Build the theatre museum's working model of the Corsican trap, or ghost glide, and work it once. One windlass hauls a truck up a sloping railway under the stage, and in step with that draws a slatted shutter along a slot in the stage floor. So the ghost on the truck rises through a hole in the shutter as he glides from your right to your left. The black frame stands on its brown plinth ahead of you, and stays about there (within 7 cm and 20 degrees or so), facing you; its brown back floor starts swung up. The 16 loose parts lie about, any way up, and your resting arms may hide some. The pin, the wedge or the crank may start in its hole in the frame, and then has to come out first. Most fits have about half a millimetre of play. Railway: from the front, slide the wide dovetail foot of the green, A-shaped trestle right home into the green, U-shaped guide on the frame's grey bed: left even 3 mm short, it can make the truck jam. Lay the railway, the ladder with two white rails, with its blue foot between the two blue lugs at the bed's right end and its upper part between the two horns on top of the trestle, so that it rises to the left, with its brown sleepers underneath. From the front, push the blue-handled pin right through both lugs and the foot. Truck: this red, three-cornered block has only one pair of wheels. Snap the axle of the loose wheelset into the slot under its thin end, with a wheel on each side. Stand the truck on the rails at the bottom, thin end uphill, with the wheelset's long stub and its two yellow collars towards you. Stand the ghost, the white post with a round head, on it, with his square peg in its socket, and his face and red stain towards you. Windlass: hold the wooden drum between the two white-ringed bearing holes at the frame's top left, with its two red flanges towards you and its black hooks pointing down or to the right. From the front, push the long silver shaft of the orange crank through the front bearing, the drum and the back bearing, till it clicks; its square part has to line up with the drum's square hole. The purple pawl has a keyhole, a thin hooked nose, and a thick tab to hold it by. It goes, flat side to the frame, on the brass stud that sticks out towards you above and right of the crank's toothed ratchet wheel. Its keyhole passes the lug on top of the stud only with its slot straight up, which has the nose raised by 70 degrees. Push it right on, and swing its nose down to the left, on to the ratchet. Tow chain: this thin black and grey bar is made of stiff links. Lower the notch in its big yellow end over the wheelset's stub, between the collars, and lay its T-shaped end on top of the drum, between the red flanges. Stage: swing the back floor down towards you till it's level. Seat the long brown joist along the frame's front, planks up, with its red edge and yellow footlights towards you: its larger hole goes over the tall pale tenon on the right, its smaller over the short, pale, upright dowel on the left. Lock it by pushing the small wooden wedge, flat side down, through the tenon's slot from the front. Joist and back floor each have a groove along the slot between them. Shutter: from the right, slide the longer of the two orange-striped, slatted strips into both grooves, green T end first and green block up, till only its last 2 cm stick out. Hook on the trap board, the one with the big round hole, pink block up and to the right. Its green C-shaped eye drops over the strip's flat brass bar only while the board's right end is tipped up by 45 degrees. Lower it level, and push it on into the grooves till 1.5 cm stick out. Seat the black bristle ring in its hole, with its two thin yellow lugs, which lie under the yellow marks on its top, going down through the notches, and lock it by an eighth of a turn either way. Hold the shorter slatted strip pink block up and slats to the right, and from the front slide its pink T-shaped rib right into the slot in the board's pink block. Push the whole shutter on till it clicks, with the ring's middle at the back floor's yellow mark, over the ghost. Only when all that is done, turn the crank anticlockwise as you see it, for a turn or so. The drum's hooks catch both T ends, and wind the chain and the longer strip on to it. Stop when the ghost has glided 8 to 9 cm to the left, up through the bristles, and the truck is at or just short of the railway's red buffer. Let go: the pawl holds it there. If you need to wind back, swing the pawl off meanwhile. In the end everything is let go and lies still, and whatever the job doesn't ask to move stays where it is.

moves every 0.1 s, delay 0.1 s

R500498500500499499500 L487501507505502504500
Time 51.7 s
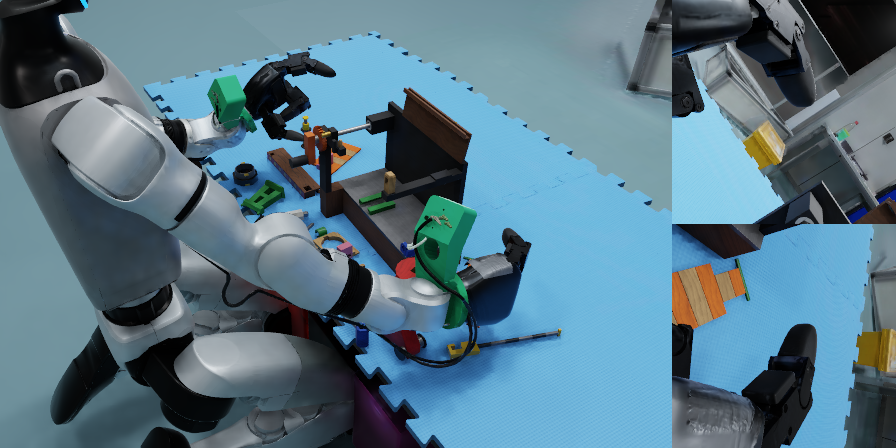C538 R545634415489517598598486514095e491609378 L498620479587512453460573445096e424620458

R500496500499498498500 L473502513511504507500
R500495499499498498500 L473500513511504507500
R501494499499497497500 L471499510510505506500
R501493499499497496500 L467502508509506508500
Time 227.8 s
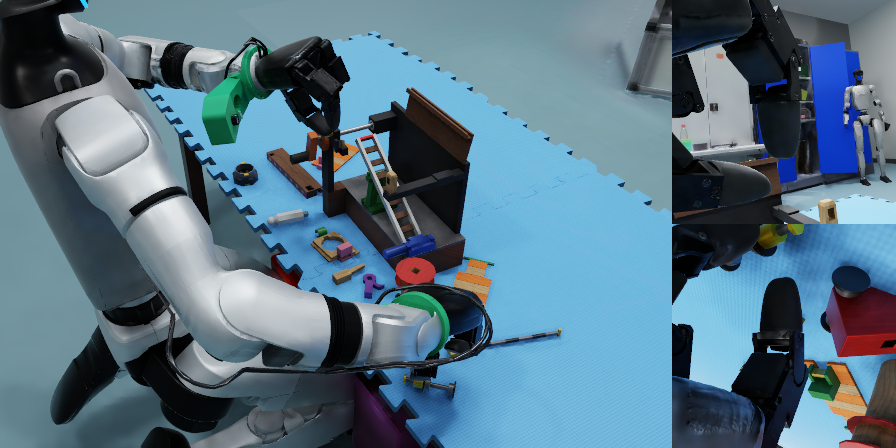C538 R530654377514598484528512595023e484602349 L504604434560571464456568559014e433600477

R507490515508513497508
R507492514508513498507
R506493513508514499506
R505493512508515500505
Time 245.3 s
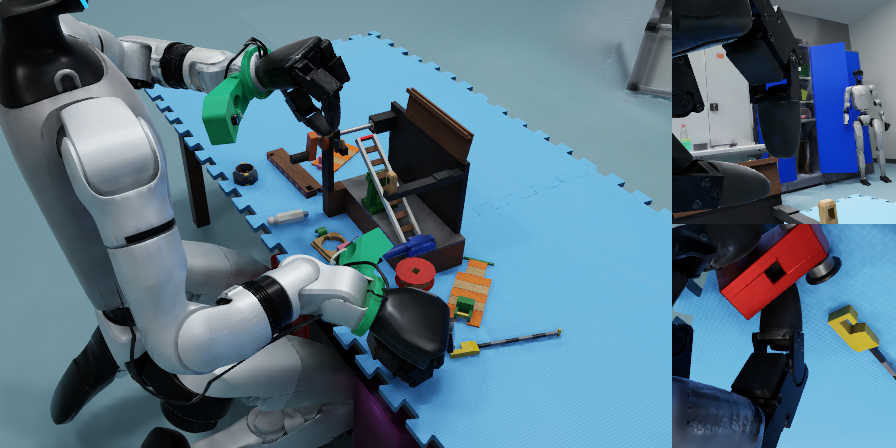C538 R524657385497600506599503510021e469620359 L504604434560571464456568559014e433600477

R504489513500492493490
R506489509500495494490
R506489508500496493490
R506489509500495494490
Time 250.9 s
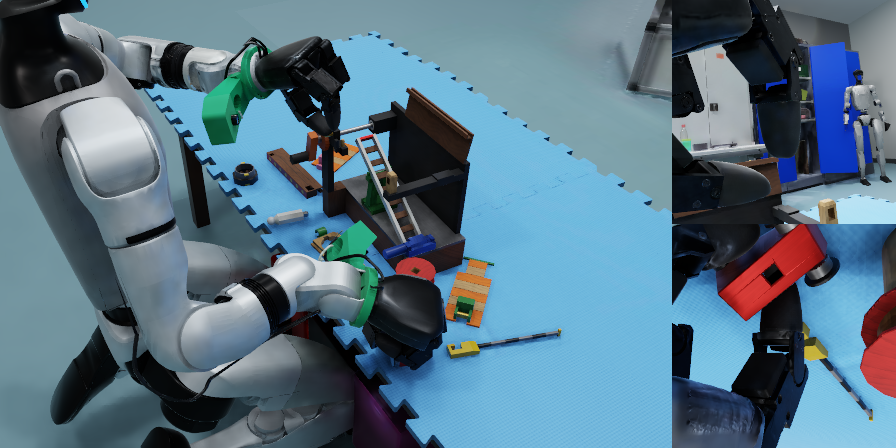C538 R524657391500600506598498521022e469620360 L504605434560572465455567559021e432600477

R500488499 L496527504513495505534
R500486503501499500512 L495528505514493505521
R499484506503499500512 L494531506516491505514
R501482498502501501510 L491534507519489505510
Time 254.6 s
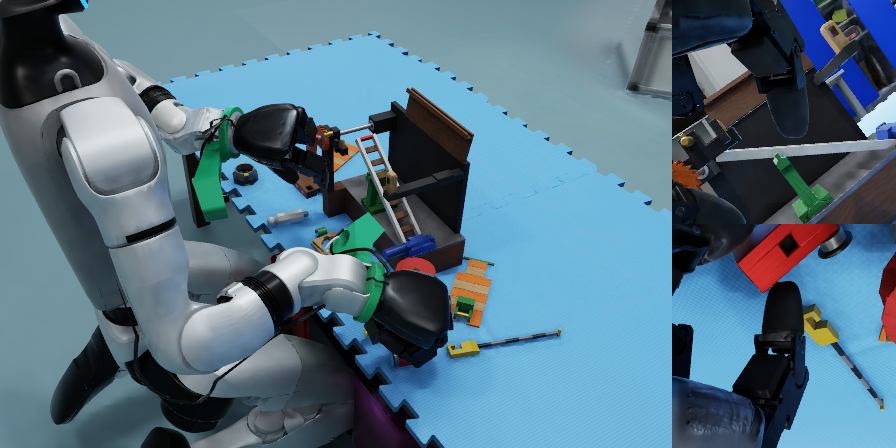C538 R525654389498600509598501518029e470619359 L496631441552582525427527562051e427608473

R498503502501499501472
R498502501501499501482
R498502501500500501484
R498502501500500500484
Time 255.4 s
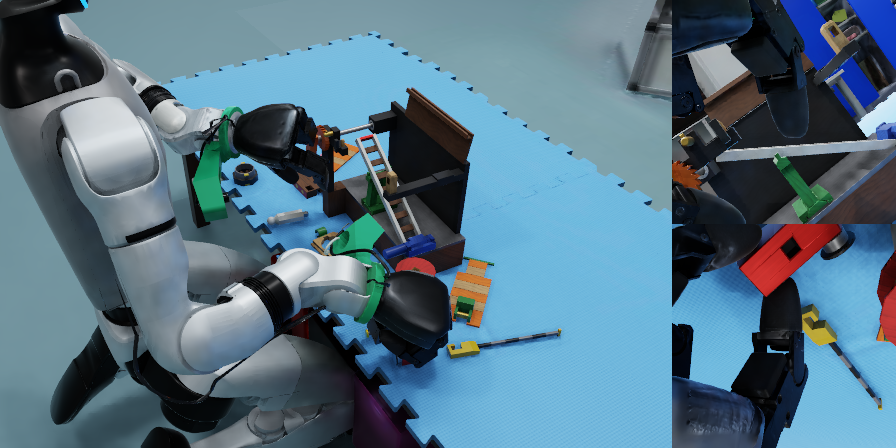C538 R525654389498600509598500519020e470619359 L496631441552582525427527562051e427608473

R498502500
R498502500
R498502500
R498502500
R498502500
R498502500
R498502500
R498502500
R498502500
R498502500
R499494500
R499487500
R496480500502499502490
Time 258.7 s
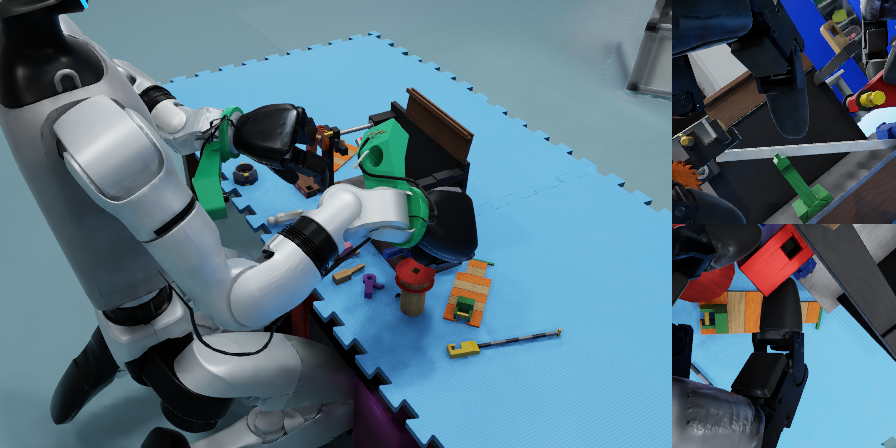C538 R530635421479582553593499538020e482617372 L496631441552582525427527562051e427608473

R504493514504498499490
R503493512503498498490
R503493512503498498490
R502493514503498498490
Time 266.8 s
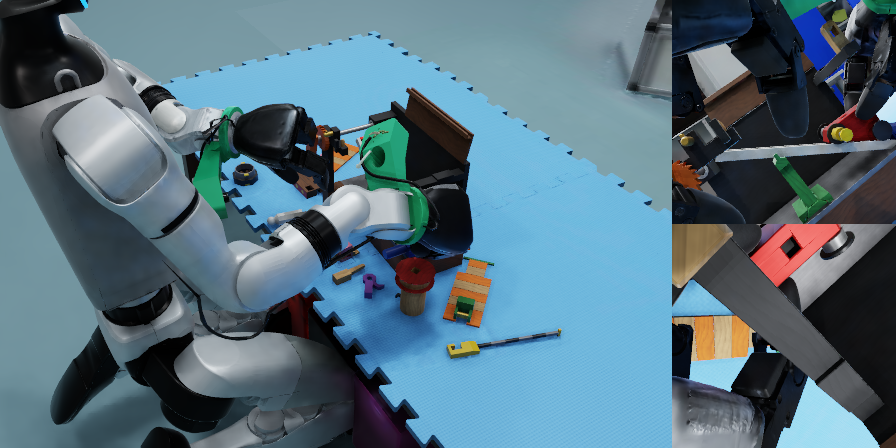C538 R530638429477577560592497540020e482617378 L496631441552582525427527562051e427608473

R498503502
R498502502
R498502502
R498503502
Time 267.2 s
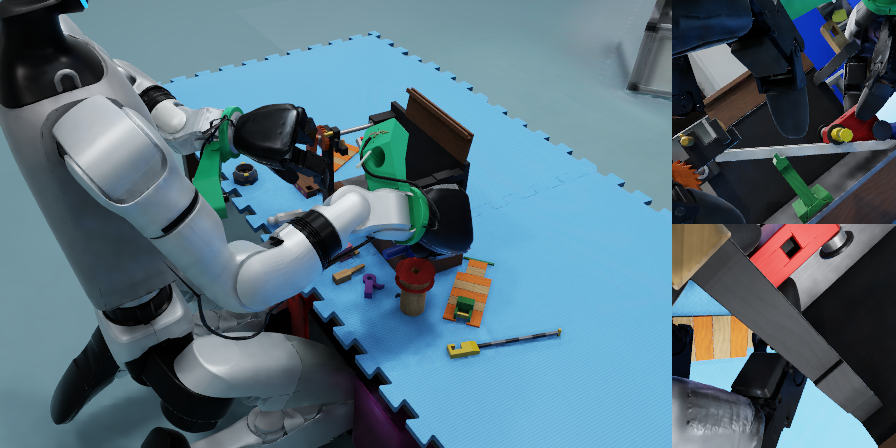C538 R530638430477577560592497540020e482617378 L496631441552582525427527562051e427608473

R498502501
R498502501
R498502501
R499502501
R499502501
R499502500
R499502500
R499502500
R499502500
R498502500
R497503501502500499490
R497504501504501498490
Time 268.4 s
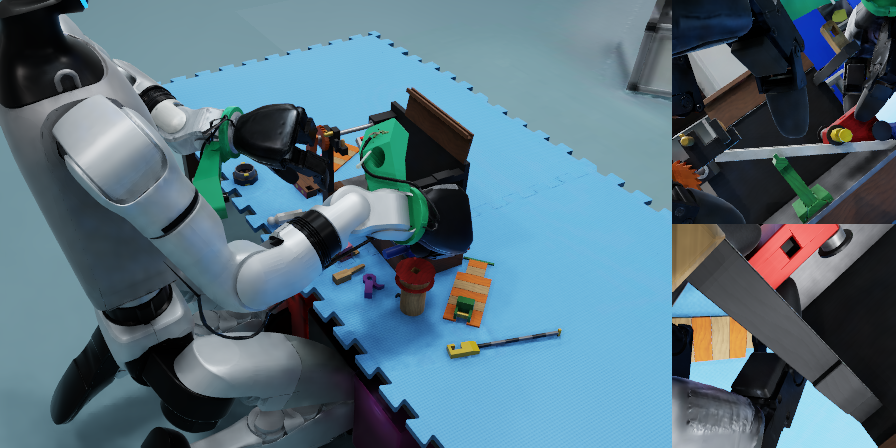C538 R530638430477576560592496540020e482617378 L496631441552582525427527562051e427608473

R497503500503501498490
R497503500
R497503500
R497503500
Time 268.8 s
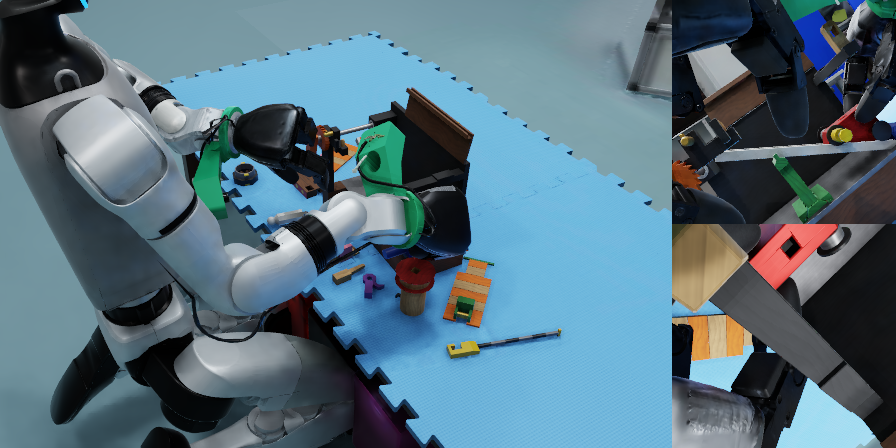C538 R530638430480575563592492538021e480618378 L496631441552582525427527562051e427608473

R497503500
R497503500
R497503500
R497503500
R497503500
R497503500
R497503500
R497503500
R497503500
R498502500501500501490
R498500499502501500490
R499498498503501499490
R501495497503502499490
R502494498503501499490
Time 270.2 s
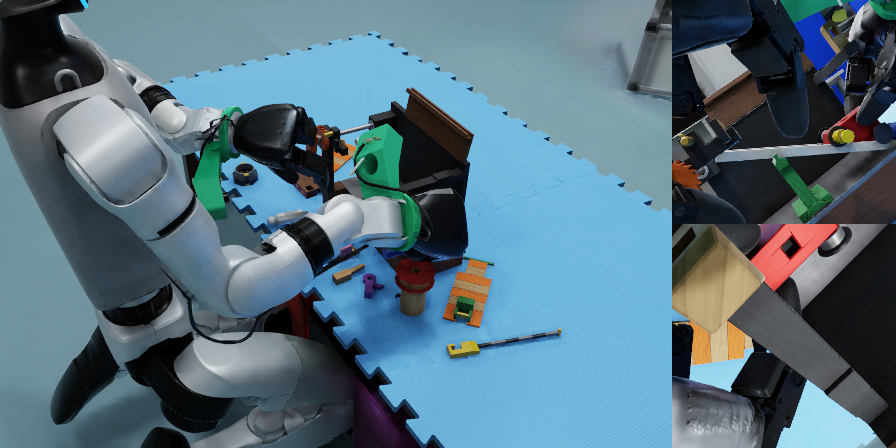C538 R530638430481574565593491537021e479619378 L496631441552582525427527562051e427608473

R502495498
R502497499
R502497499
R502497499
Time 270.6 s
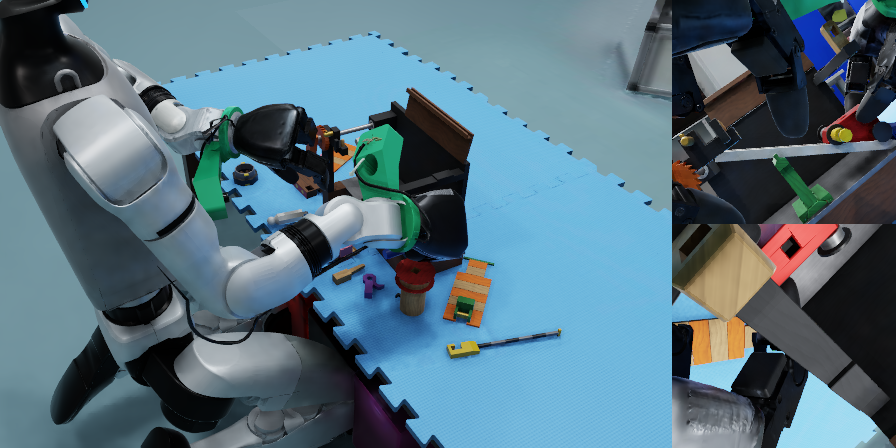C538 R530638430481573566593491536021e479619378 L496631441552582525427527562051e427608473

R502497499
R501498499
R501498499
hold
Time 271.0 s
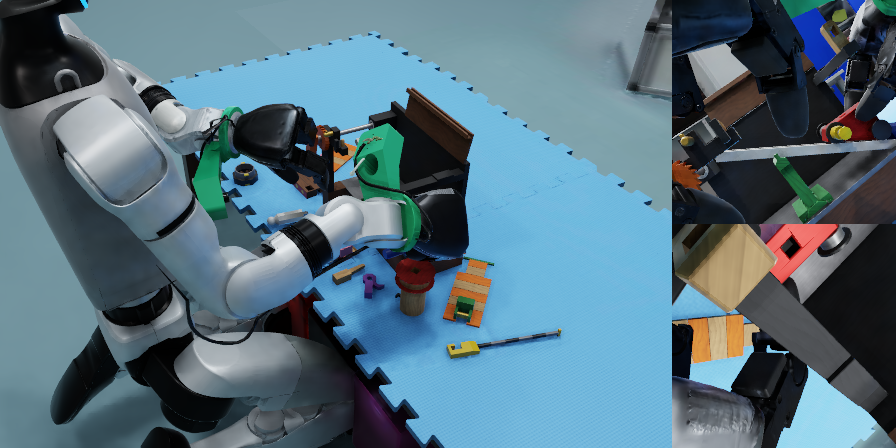C538 R530637430482573566593490536021e479619377 L496631441552582525427527562051e427608473

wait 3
R500501501500500499490
R499503502500500498490
R499504503
R498506503
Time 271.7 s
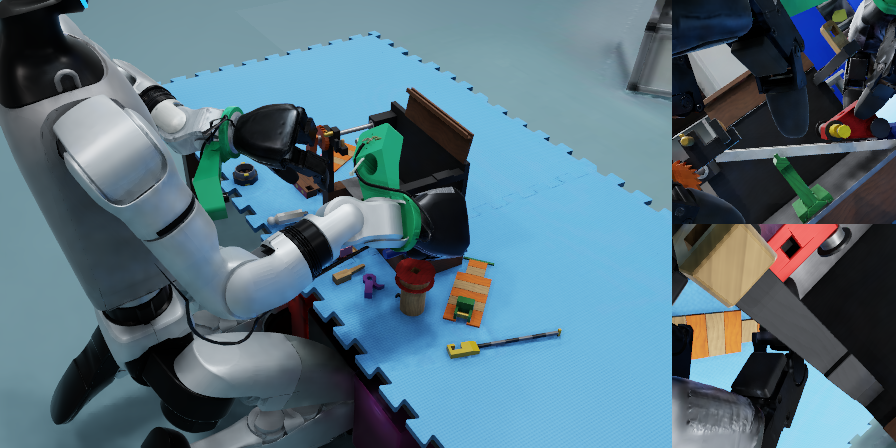C538 R530637430483573567593488536021e479619377 L496631441552582525427527562051e427608473

R498506502
R498504502
R498504501
R498504501
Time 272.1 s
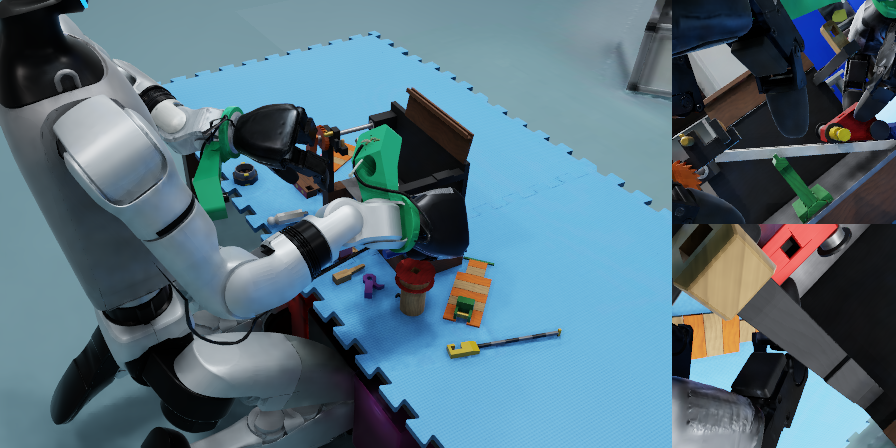C538 R530638430484573567593487536021e479619378 L496631441552582525427527562051e427608473

R498504501
R498504501
R497504501
R498503501
R498503501
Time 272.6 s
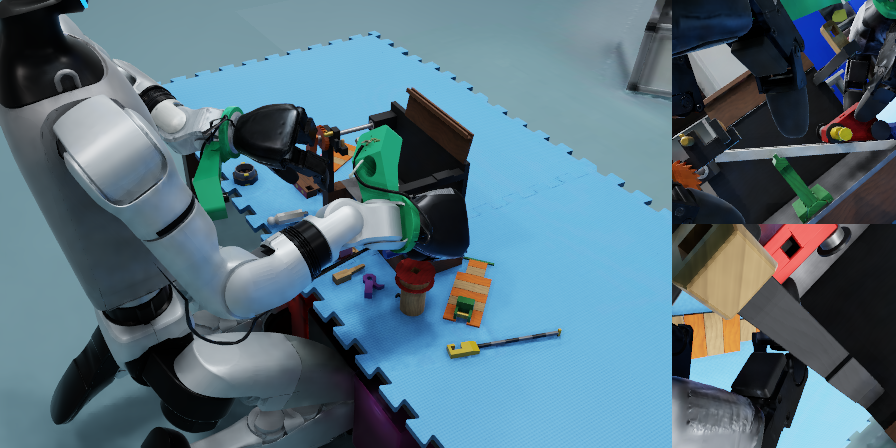C538 R531638430485573567593487535021e479619378 L496631441552582525427527562051e427608473

R498503501
R498502500
R498502500
R498502500
R498502500
R499502500
R499502500
R499502500
R499502500
R499502500
R499502500
R498499499499501501490
R498497497499502502490
R498497497
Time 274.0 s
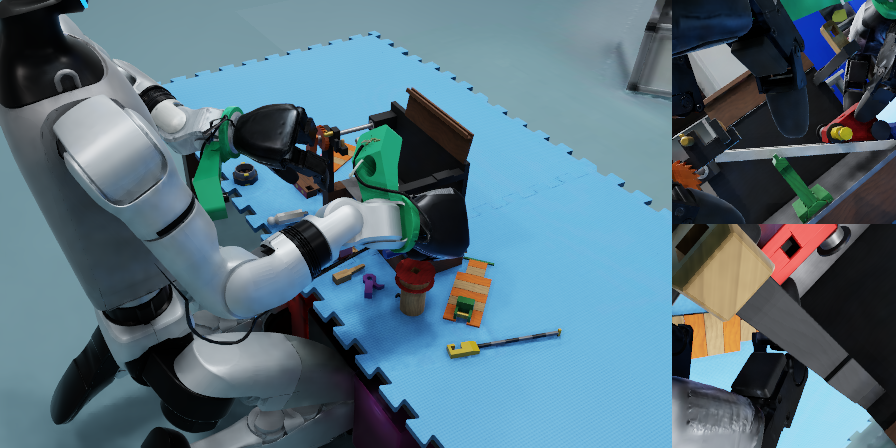C538 R530638430485573566593488535021e479619378 L496631441552582525427527562051e427608473

R499497499
R501497499
R502497499
R502497499
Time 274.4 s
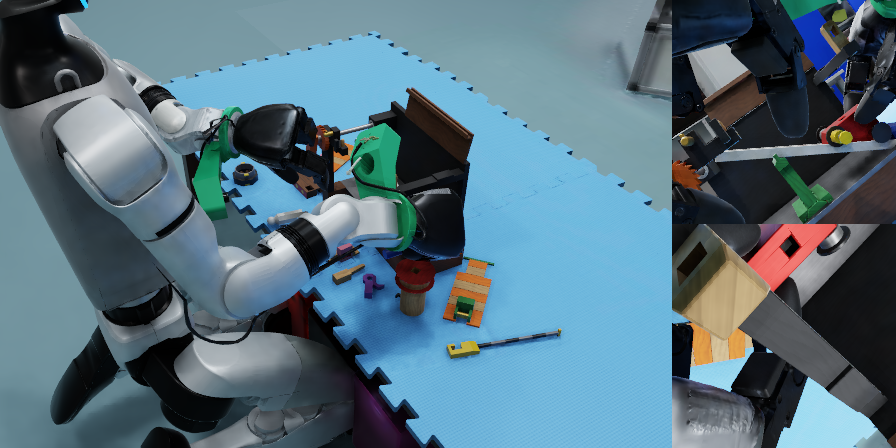C538 R529638430483573566593490535021e478619378 L496631441552582525427527562051e427608473

R501497499
R502497499
R502497499
R502498499
R502498499
R501498499
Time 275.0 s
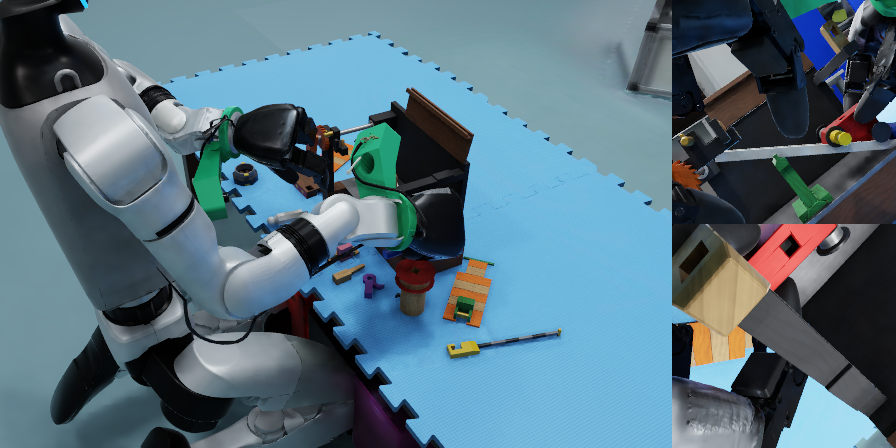C538 R529638430483573566593490535021e478619378 L496631441552582525427527562051e427608473

hold
hold
hold
hold
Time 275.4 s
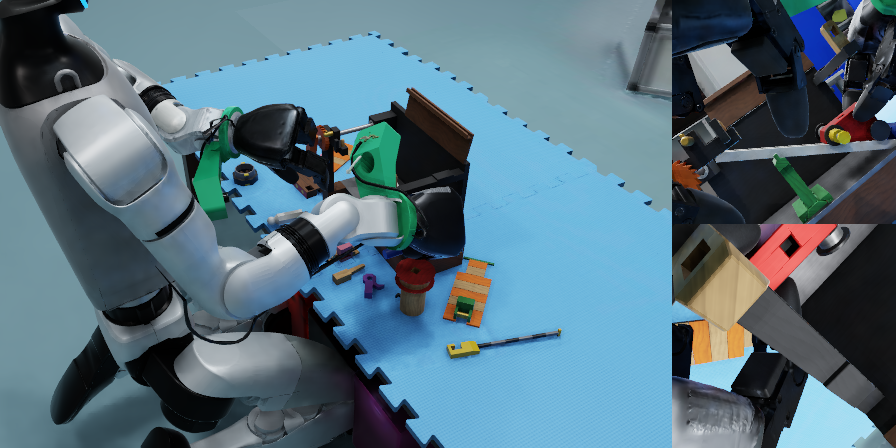C538 R529637430483573566593490535021e478619378 L496631441552582525427527562051e427608473

R502500499501500501490
R503499498
R503500498
R501499500
hold
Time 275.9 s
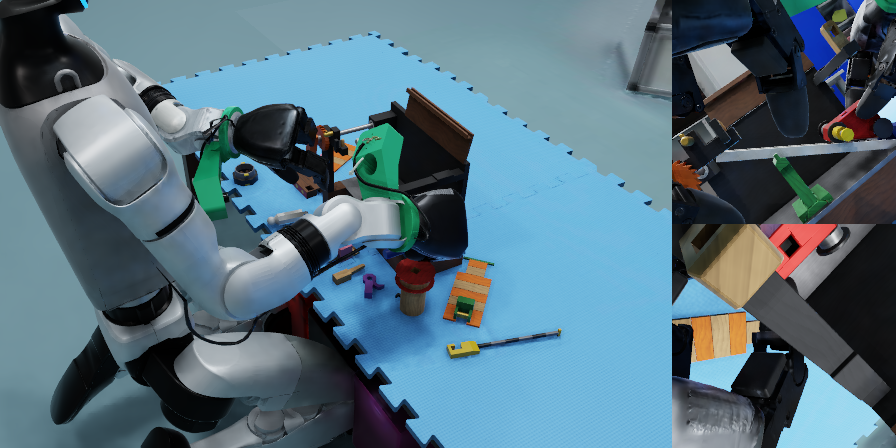C538 R530637429483573566593490535021e479619377 L496631441552582525427527562051e427608473

hold
hold
R500501502501499502490
R499502503501499503490
R499504504501499503490
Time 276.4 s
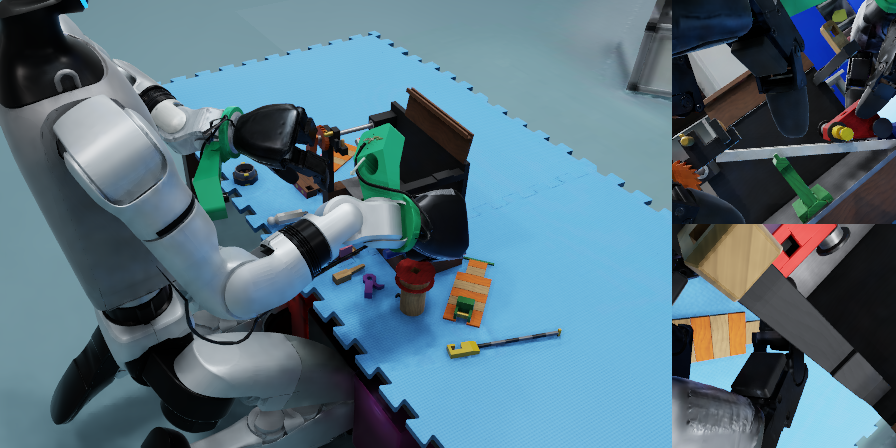C538 R530637429482572567593491535021e479619377 L496631441552582525427527562051e427608473

R498504504
R498503503
R499502502
R499503502
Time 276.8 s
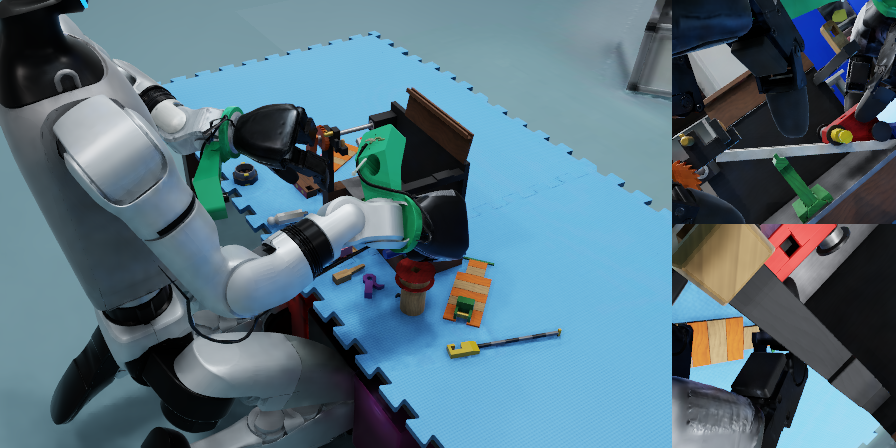C538 R530638430480572567593492536021e479619378 L496631441552582525427527562051e427608473

R499503502
R499502501
R499503501
R499502501
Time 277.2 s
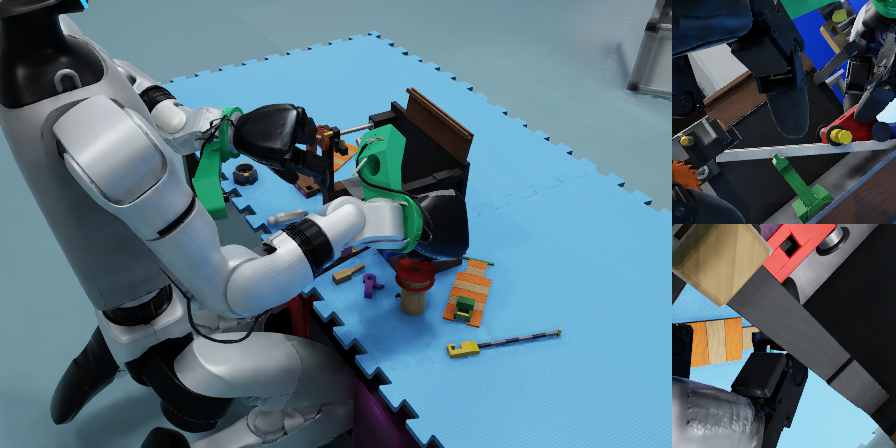C538 R530638430480571567593492536021e479619378 L496631441552582525427527562051e427608473

R499502501
R499503501
R499502501
R499503500
R499502500
R499502500
R499504500500500502490
R499505500501500504490
R499505500501500504490
R498505500500501503490
R498506499
R498505499
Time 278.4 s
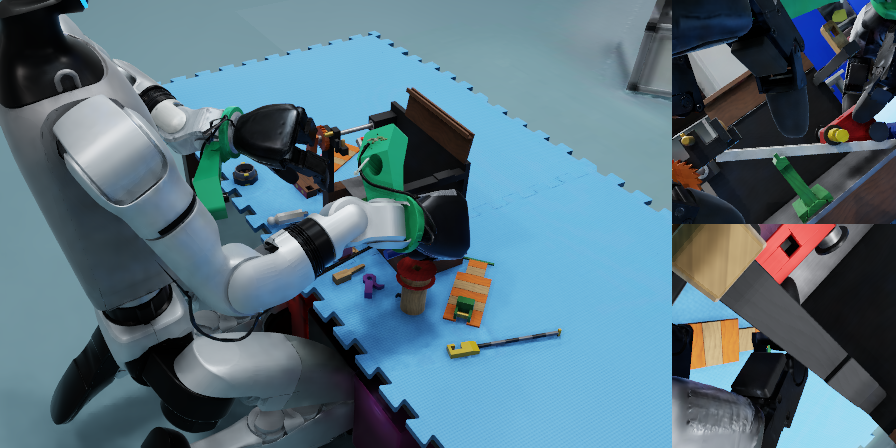C538 R530638430480570568593492536021e480619378 L496631441552582525427527562051e427608473

R497506499
R497506499
R498505499
R498505499
R497506499
R498505499
R498505499
R497506499
R497506499
R498503499500500501490
R499501499
R498502499
R498502499
R498502499
R498502499
R499502499
R499502499
R498502499
R499502499
R499502500
R499502500
R499502500
R499502500
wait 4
R500500500500500500514
R500500500500500500513
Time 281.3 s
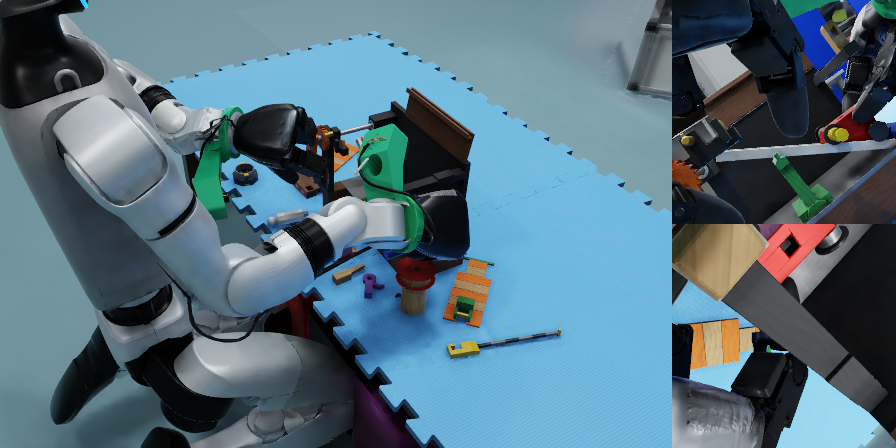C538 R530638430480570568593492536021e480619378 L496631441552582525427527562051e427608473

R500500500500500500510
R500500500500500500505
R500500500500500500505
R500500500500500500505
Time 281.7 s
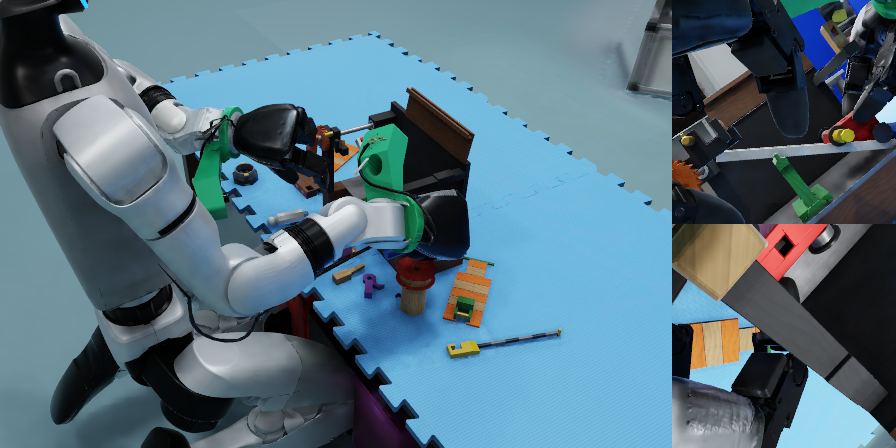C538 R530638430480570568593492536022e480619378 L496631441552582525427527562051e427608473

R501496497500500500505 L497507501505506501479
R502493493500500500505 L495515503509512501479
R503490491500500500505 L491522504512517502485
R504488490501501499505 L490524503511518503493
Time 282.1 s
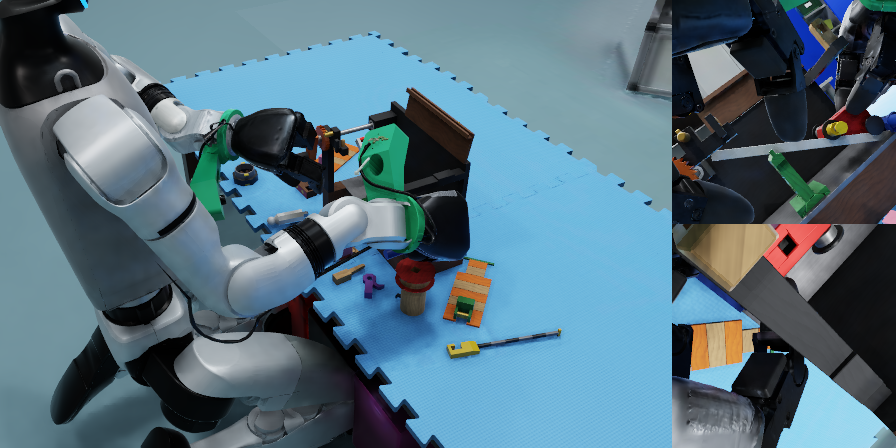C538 R530637429477570568593495537023e480619377 L494634442554580526434522572037e426606474

R505489493 L487525503509518505500
R505490497501501496500 L485525504508517506500
R505491500501500496500 L482526506506516507500
R504492500501500496500 L480526507505516508500
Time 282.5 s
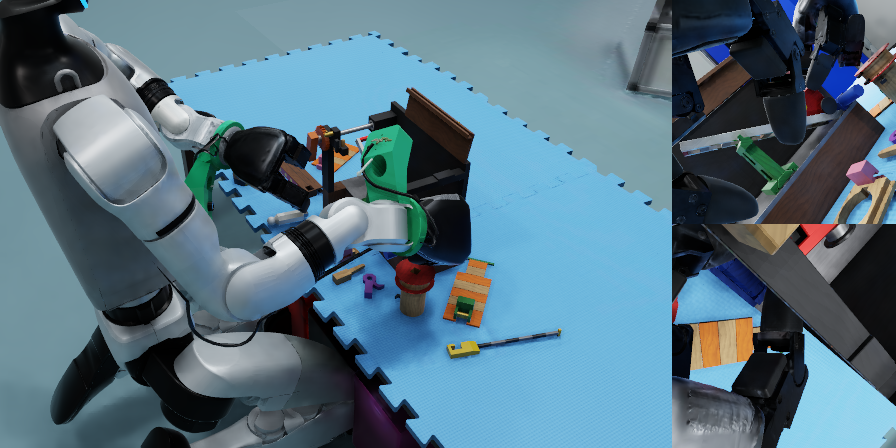C538 R530637427477570568593496536023e480619376 L490643444555580523449511586036e424603477

R504492500501500496500 L479524509504515509500
R504492500501500496500 L479522510503514509500
R504493501501500496500 L486514507502508507500
R503494501501500497500 L489511510501506506500
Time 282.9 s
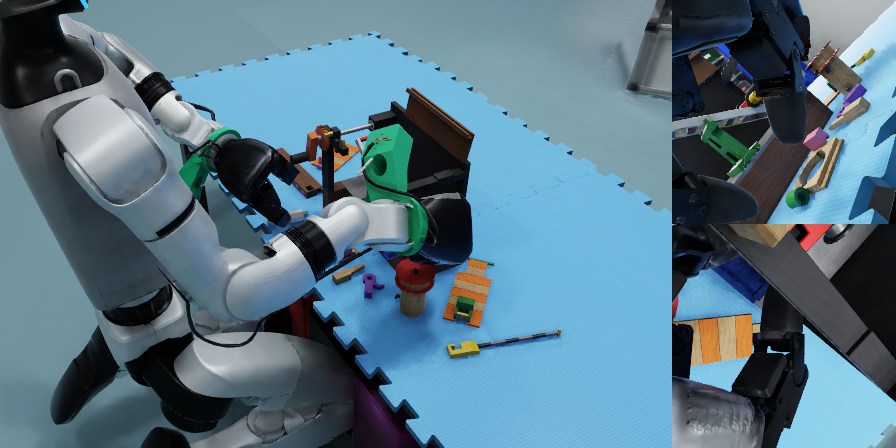C538 R530636427478570568593495536023e480619376 L484649446552583518462504593036e423600478

R502496501 L491509513501504506500
R501497500 L491510516501504507500
L493508512500502506500
L495506512499501505500
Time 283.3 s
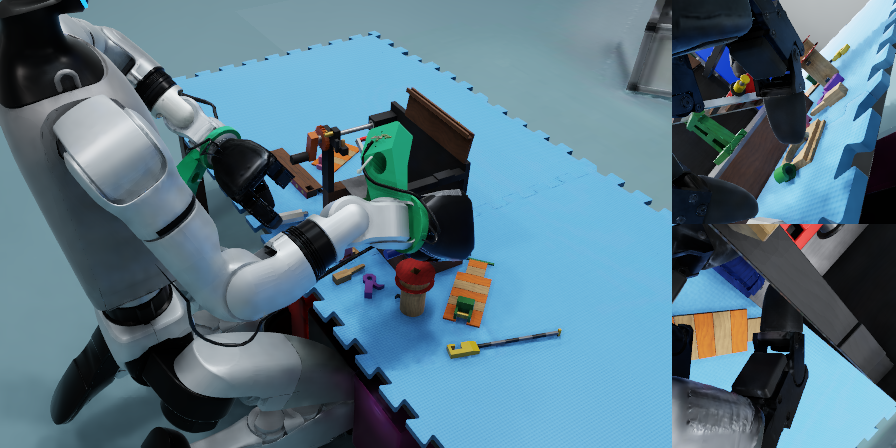C538 R531635427479570569593493536023e480618376 L481652450548586516469500595036e423598479

L497504512499500504500
L498503513499499503500
L498503512499499503500
L499503512500499503500
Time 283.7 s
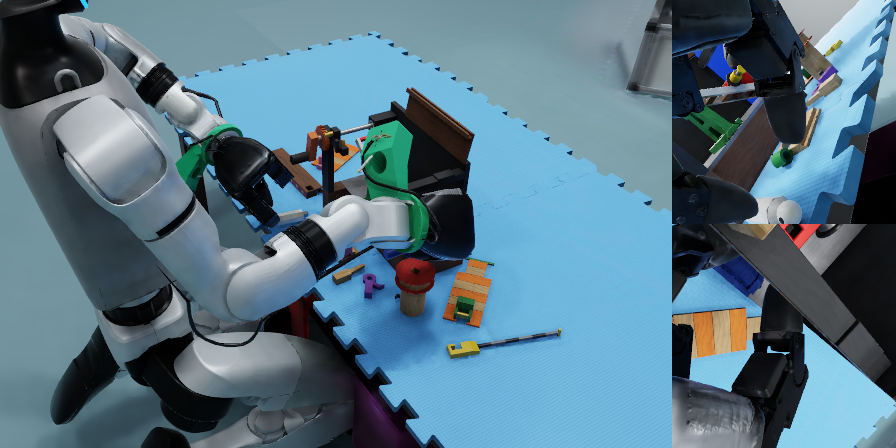C538 R531635427479570569593492536023e480618376 L480653453546588514471500596036e423597480

L499502512500499503500
L499502509500499503500
L499501506
L500501504
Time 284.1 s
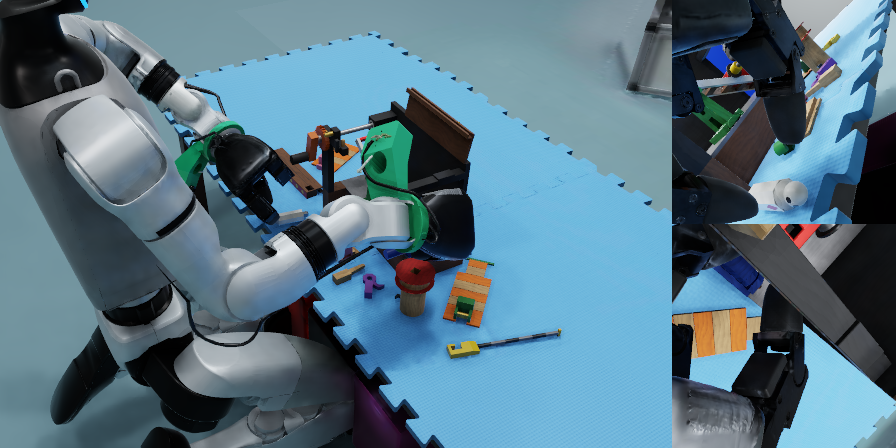C538 R531635427479570569593492536023e480618376 L480654455544589515472498596036e424597480

L500500503
L500500503
L500500503
L500500503
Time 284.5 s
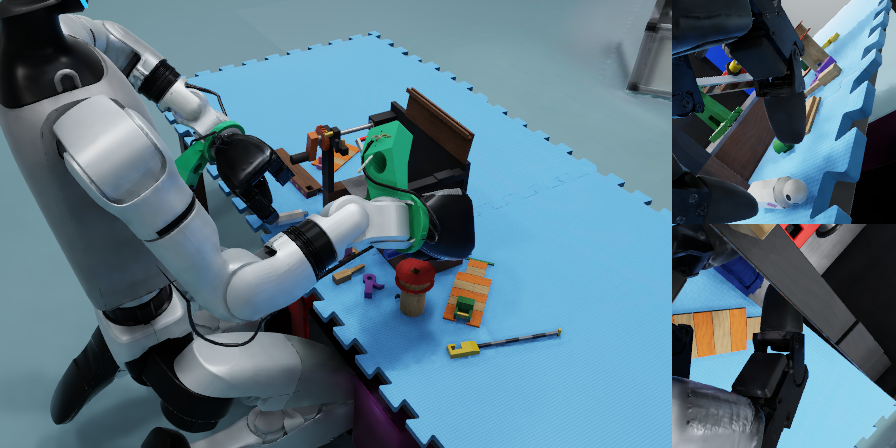C538 R531635427479570569593492536023e480618376 L480654455543589514471499596036e424597480

L500500503
L500500502
hold
hold
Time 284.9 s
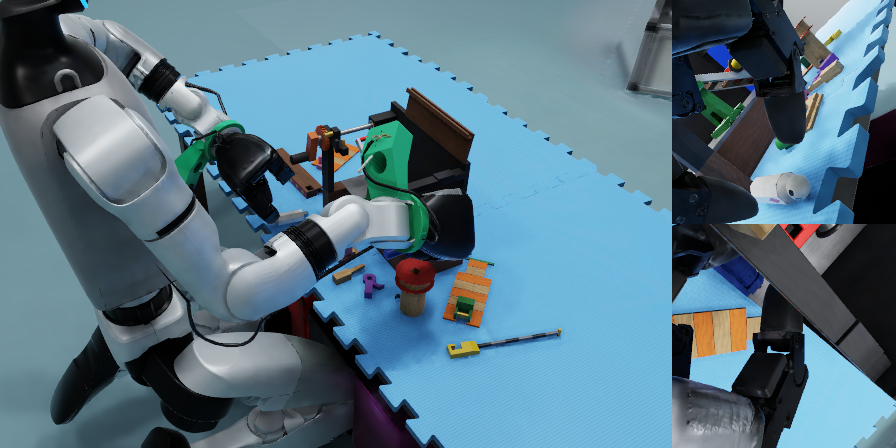C538 R531635427479570569593493536023e480618376 L480654456543589515470498595036e424597480

hold
L502504500
L504508500
L505510501
L503508501500499500500
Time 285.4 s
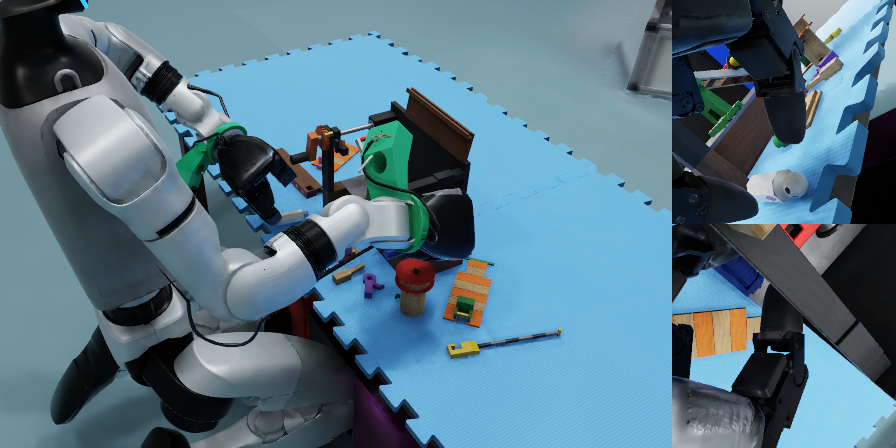C538 R531635427479570569593493536023e480618376 L481655456543589514470499595036e425598479

L502507502
L503507501
L503508501
L502507501501500500489
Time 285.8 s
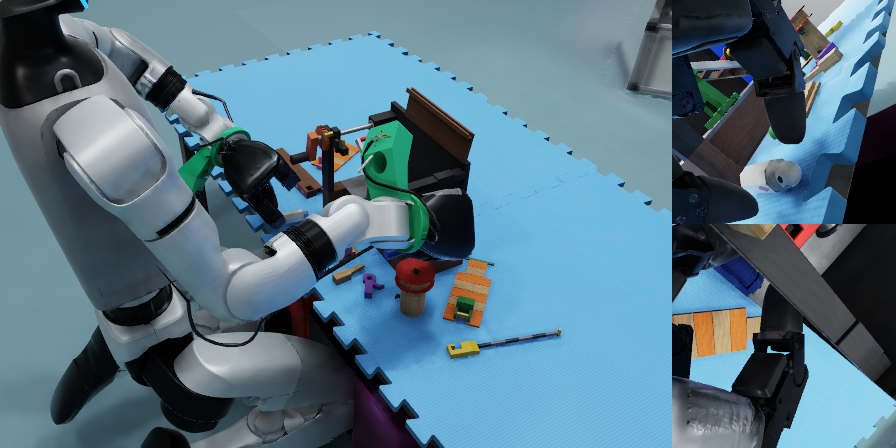C538 R531635427479570569593493536023e480618376 L482657456542589514469499595036e427599479

L501505501501501500489
L501504500501501499491
L500504499
L500502499500501500475
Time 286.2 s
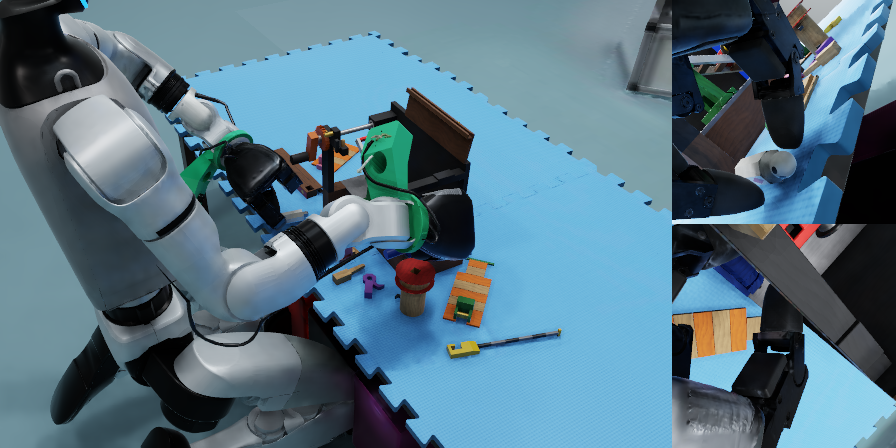C538 R531635427479570569593493536023e480618376 L483659456542589515469499595026e427600478

L500502499500500500476
L500502499500501500484
L500501499501501500487
L499501499501501500487
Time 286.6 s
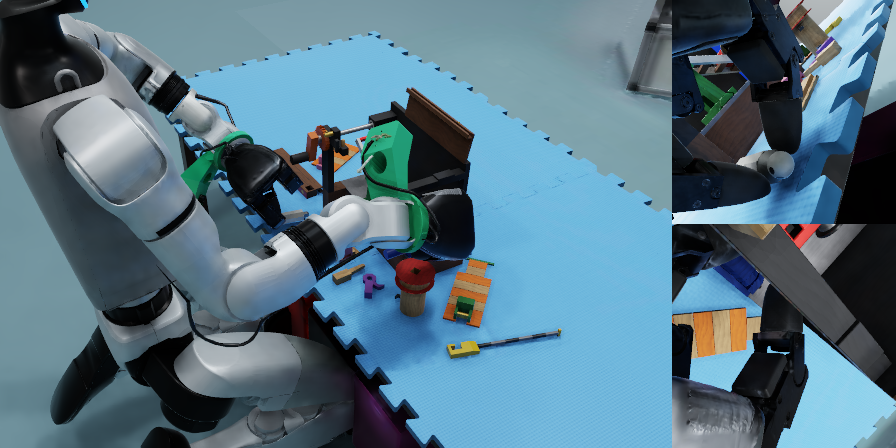C538 R531635427479570569593493536023e480618376 L483659456543589514469500595016e428600478

L499501500501500501487
hold
hold
hold
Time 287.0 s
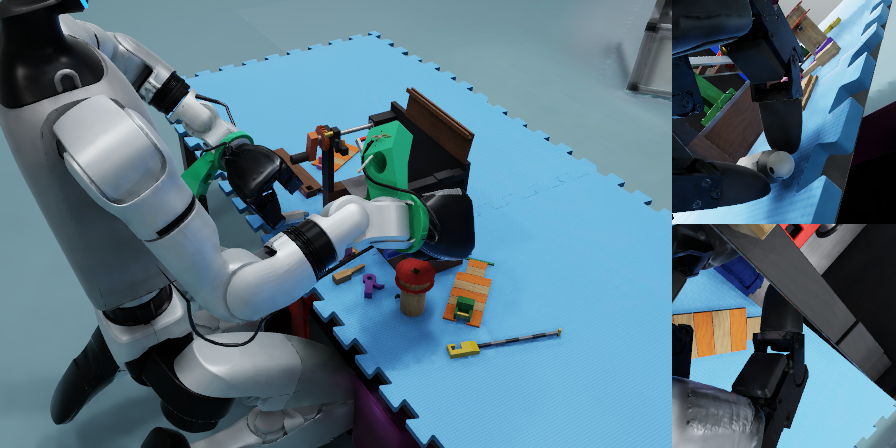C538 R531635427479570569593493536023e480618376 L483659456543589515469499595016e427600478

hold
R503496497500499497507 L499494500
R506493494500499493507 L499486500
R508488491500497489507 L500483497498500499490
R508485489500497487506 L504482494496500497490
R508484489500496487505 L504487491495501496490
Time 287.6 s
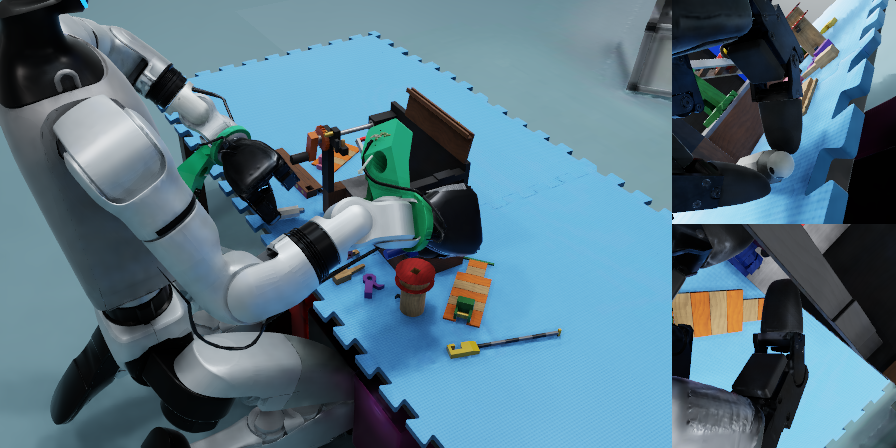C538 R533632425484572568591485538025e481618374 L481656456541590515470497595016e426598479

R506484490501496487505 L503491489495501497490
R505483493501495487505 L503493487494501497490
R503483494501495487505 L503493487493501496490
R501482497500494487505 L504492485492501495490
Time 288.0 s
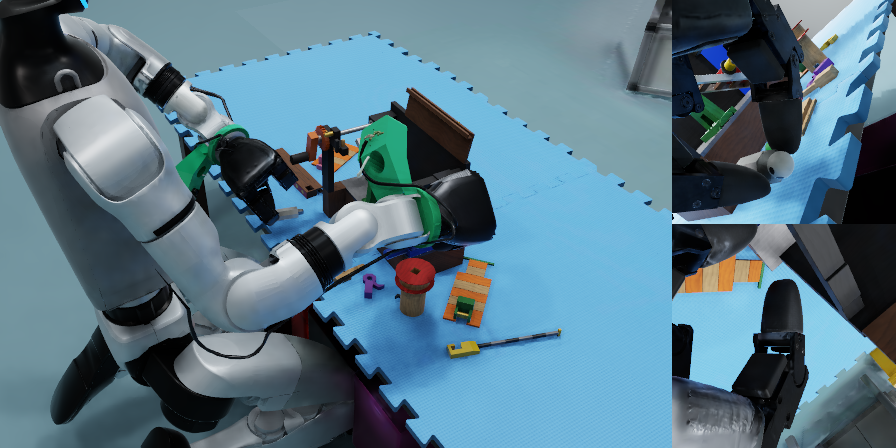C538 R536626422493574567585469543026e482617370 L481655452542590510472502596016e426598479

R500482498500494488505 L505490484491501495490
R499483500500493488500 L507486483490501494490
R498483501501493488500 L508484483489501494490
R496481503501491487500 L510480483488500493490
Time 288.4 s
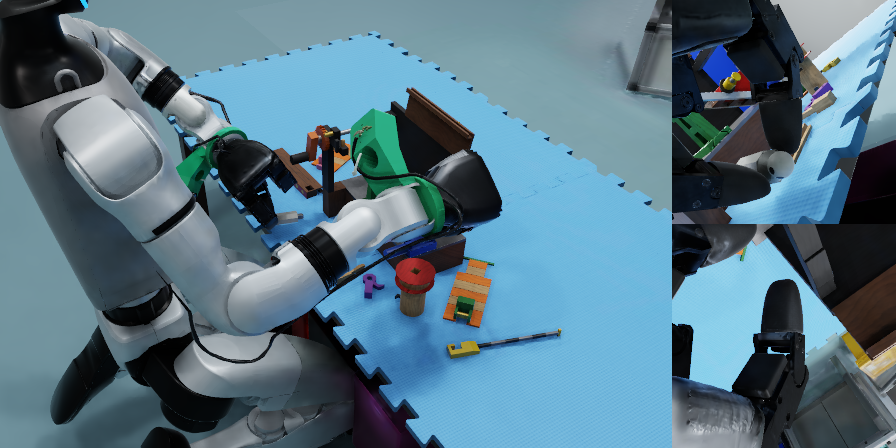C538 R535620422497575566576458550026e483615368 L481652447545589501474512596016e425599479

R494479505501491486500 L511476484487500492490
R493480506501490486500 L513469484484499490490
R491482507501490487500 L515463483483499488490
R491485506500491489500 L516458485482499487490
